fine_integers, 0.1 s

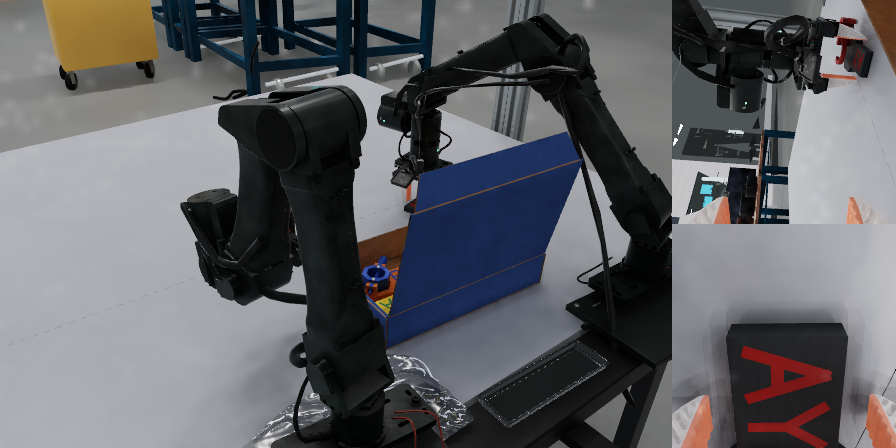R 425 -181 16, 0 -2 -100, 96 28 0, 63. L 300 171 146, 30 -95 -5, -13 1 -99, 47. Camera -404 589 625, 71 -48 -51, -56 -83 0
42499,-18136,1646,18723,25029,-230,6282,30001,17074,14591,-4622,21433,-20713,4670

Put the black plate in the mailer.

42385,-18103,1567,18733,25196,-96,6208,29996,17063,14569,-4649,21439,-20723,4598
